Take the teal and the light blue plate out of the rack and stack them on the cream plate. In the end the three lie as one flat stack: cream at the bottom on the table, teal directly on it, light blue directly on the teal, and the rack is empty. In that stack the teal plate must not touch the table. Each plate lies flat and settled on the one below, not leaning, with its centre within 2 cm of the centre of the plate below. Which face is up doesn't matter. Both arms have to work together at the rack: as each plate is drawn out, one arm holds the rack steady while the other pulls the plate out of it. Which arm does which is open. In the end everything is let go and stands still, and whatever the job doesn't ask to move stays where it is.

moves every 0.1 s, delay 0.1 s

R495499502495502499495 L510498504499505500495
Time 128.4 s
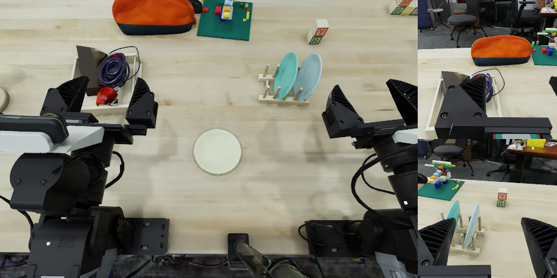C569 R571585309489505599599498511093 L454584311502503600600504498094

R491499504491505498495 L521496508499511501495
R489494507486509497490 L532493512498517501490
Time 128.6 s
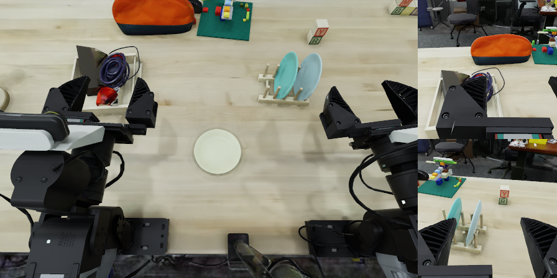C569 R568588309487511599599498513091 L455585312503504600600504497090

R495481509487515497492 L543488513499522502492
R506477508493516499500 L535485508500518502500
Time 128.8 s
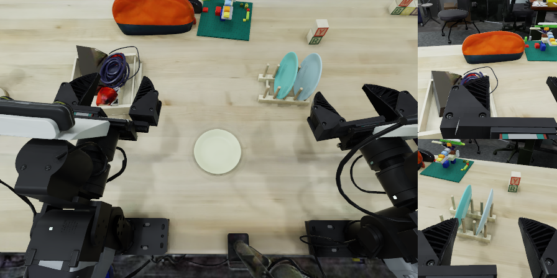C569 R564591309485520597599496516086 L457586314507506600600503492085

R508479509493518499492 L537479508503519502492
R503481509491518500492 L541475511505522501492
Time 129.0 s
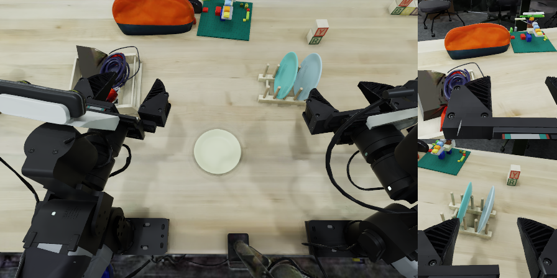C569 R562590310492530595599493510080 L464589316519512597598503480079

R499480508494513501500 L534477509504518501500
R498478509495514502492 L537484508502520502492
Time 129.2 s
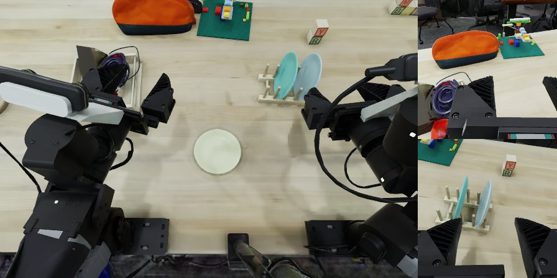C569 R561591311499540592599489506075 L469588318528512595596502472074

R494481509492515501492 L542482510504522502493
R492478510496512503500 L535479509505518502500
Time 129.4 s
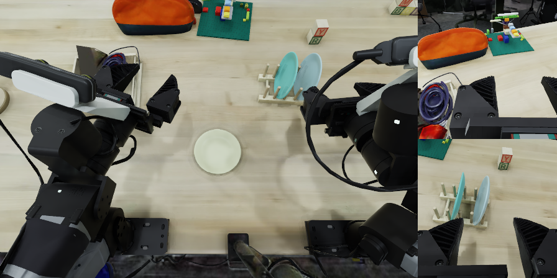C569 R560591312505546589599487502069 L474588320536514592593502464068

R491481512496513504491 L537486509503519502492
R490483510493513503492 L540485511505521501492
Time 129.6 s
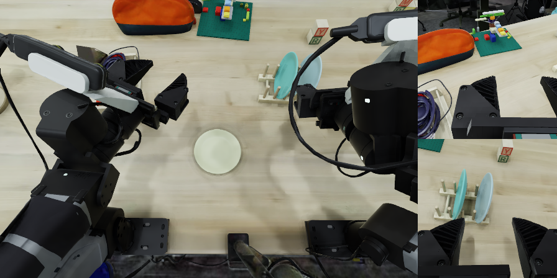C569 R558591313510553584599484498065 L479590321544516588589501455065

R488480512496511504500 L534484511505518501500
R486484512495511504492 L536490509504520501492
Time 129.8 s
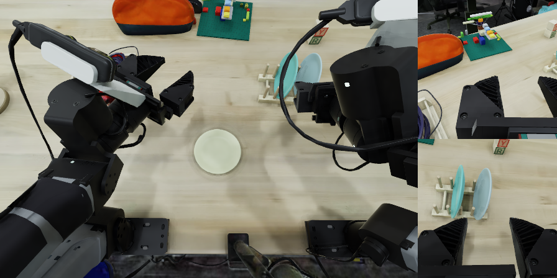C569 R557591313516559579598482494060 L484590323552517584585501448059

R485485511493512503492 L540491511505522501492
R484485512496510503500 L535490510504519501500
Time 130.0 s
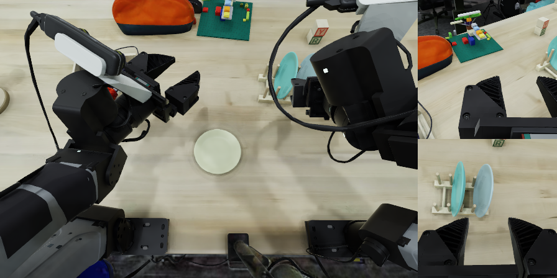C569 R556591314520565573597479491054 L488591325558518579580500441054

R482487513496510504492 L536495509504519501492
R483489512493511502492 L539495510505521501492
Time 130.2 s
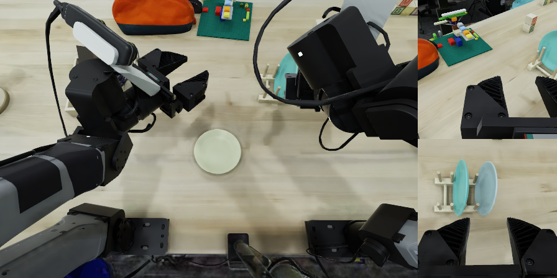C569 R554591315525569568597477488050 L493593327565519573575499434050

R482490513495509503500 L534496510504519501500
R479493513495509504494 L535499509504519500492
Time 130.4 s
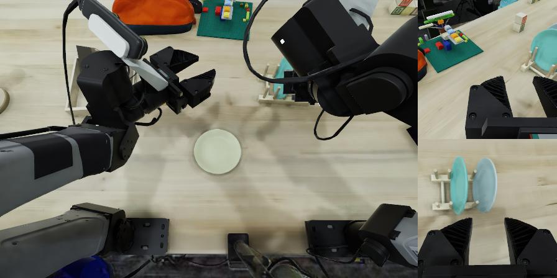C569 R552591316530573561595474485045 L498596328571521567569498427044

R479495511492509503494 L538499511506521500492
R478495512494508503500 L535501510505519500500
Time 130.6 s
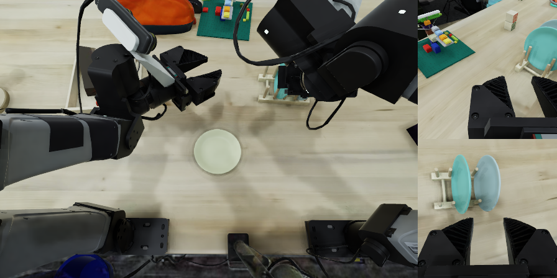C569 R550592317533577555594472483041 L503598330577521561562498422038

R478499512493508503500 L535505509505520500500
R479500510492508502500 L537505509505521500500
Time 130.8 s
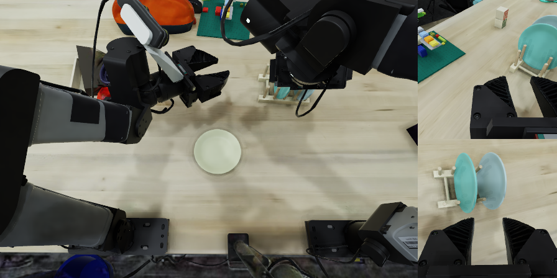C569 R548592318536580548593469481040 L507601332582522553555497417037

R479500512493508502500 L535506509505519500500
R483500511495507502500 L533507507505519499500
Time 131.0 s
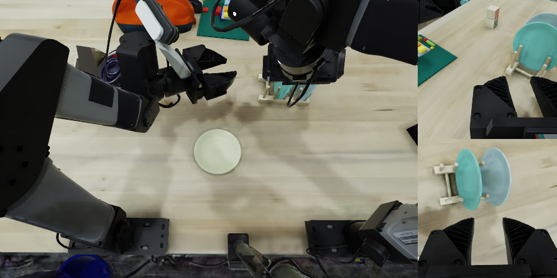C569 R545593319538582541592467480040 L512604334586523546548496412037

R486498509497506503500 L530508507504518499500
R489497509498505502500 L528508507504516499500
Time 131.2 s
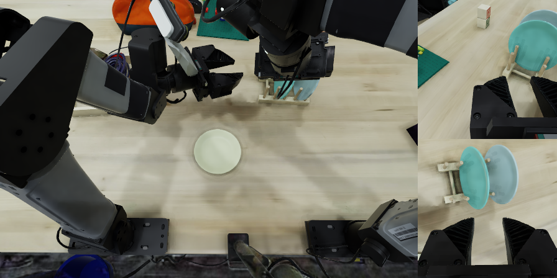C569 R543594320540584536592466479040 L517607335589523539541496409037

R491497508499505502500 L524505504504514499500
R493497508500504501500 L519500502504512499500
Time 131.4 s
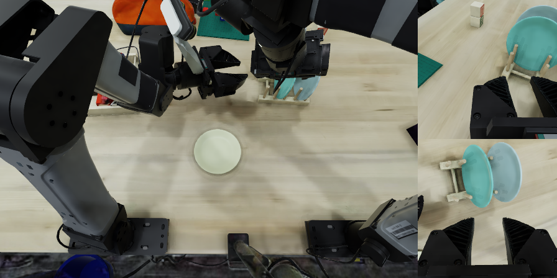C569 R541595320540585533591466478040 L520610337592523533535495406037

R495497507501503501500 L516499502504510499500
R496495507503502501500 L515498503505509499500
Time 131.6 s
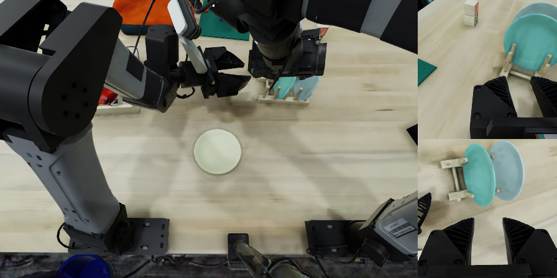C569 R541595320540586531591465478040 L522612337593524529531494405037

R497495506503502501500 L515499503505508499500
R497495506503501501500 L514500503504508499500
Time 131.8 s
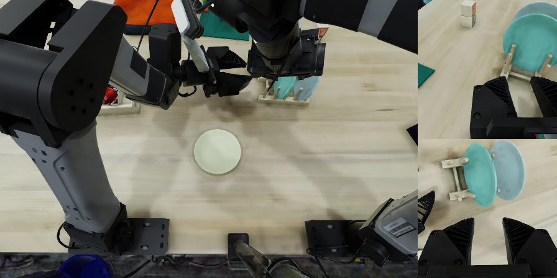C569 R540595320540586531591465478040 L524613338594524526528495404037

R497495507503501501500 L513499503504508499500
R498496506 L512499503504507499500
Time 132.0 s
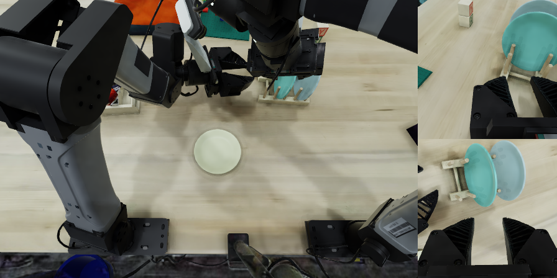C569 R540595321540586531591466477040 L525614338594524524526495403037

R499497504 L512498503504507499500
R501499502 L511497502503506499500
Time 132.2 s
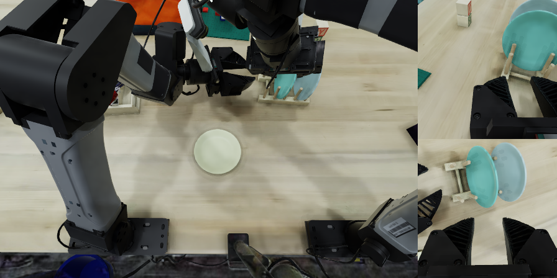C569 R540594321539586532591467476040 L526615338595524522524495403037

R501499502 L509495501504505498500
R501499502 L507493501504504498500
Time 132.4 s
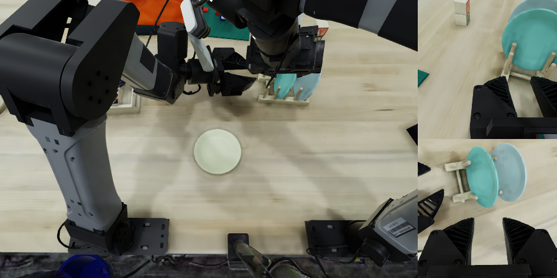C569 R539594321539586532591467476040 L527616338595524521523494403037

R501499501 L507493501504504498500
L507493501504504498500
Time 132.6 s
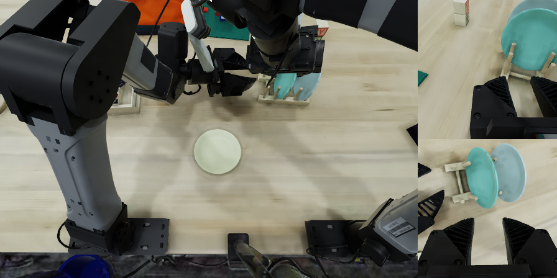C569 R540594322540586532591467476040 L527616338595524520522494403037

L507493501504504498500
L505494501504503499500
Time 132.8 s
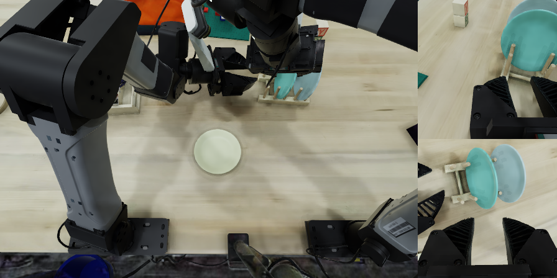C569 R540594322540586533591467476040 L527615338595524519521495402037

L503496501503502499500
L501498501
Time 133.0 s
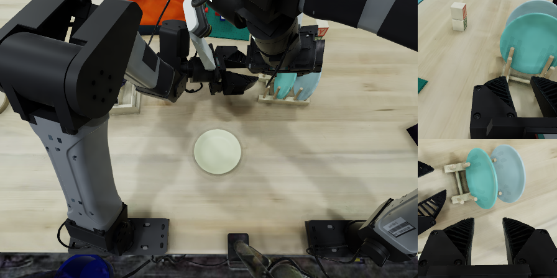C569 R540594322540586533591467476040 L528615338596523518520496402037

hold
hold
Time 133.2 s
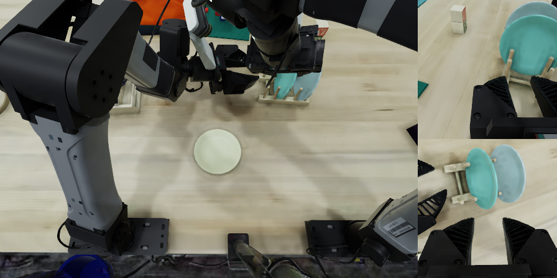C569 R540594322540586533591467476040 L528614339596522518519498402037

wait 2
R506506509 L508504505
R510511516 L515508509500501500500
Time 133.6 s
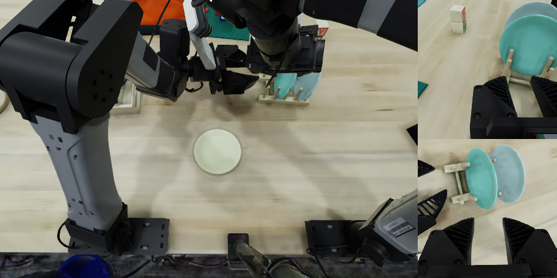C569 R540594322540586533591467476040 L529614339596522518518498402037

R511512514 L514509507
R512517509497497498500 L512510506
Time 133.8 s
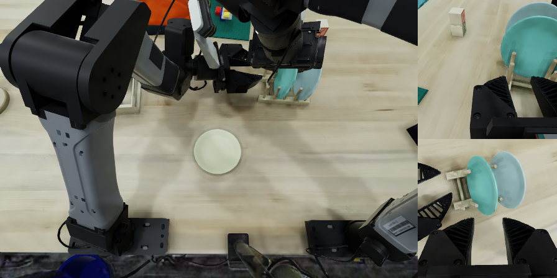C569 R540594324539586534591469474040 L531615340596521516517499401037

R511520506496496497500 L510509507
R512521504496497497500 L510509508498498501500
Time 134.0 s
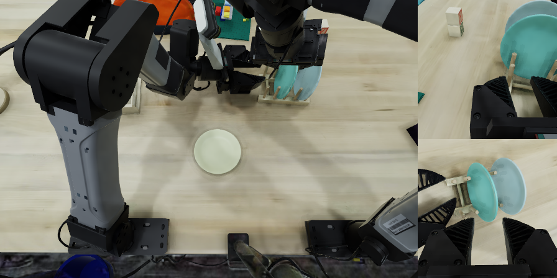C569 R542595327538586535591470473040 L533616340597521515515499401037

R510518502496497497500 L507509507497497501500
R508518500496497497500 L505507506497497501500
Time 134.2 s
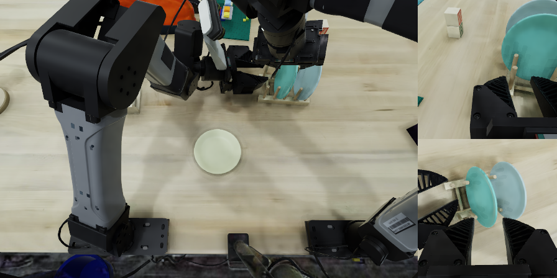C569 R543597329538585535592470474040 L535618341597521514514500401037

R507518499496497497500 L504507506497497501500
R508518499496498497500 L505507505497497501500
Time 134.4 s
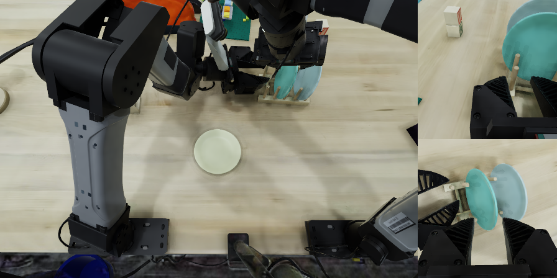C569 R544598330538585535592469475040 L536619341597521514514500401037

R509518499496499497500 L505507505497497501500
R508518499496499498500 L505507505497496501500
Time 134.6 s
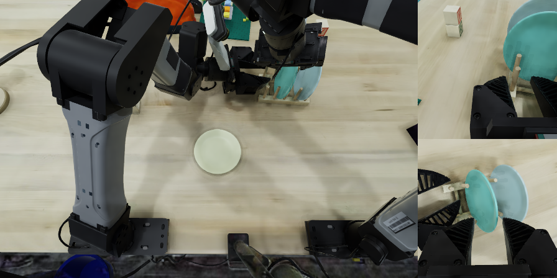C569 R544599330538585535592469475040 L537619341597521514514500401037

R508517498496498498500 L504506505498496501500
R506515496496498498500 L502505505498496501500
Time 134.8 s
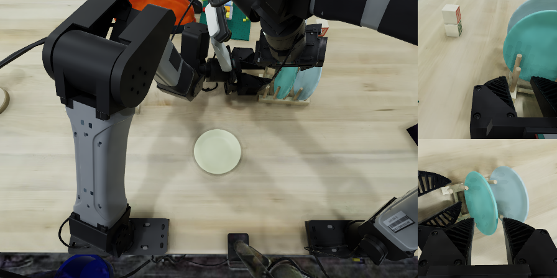C569 R545601331539585535592469475040 L538620341597521514514500401037

R505512495496498498500 L500504505498497500500
R503511496497498498500 L499503505497497500500
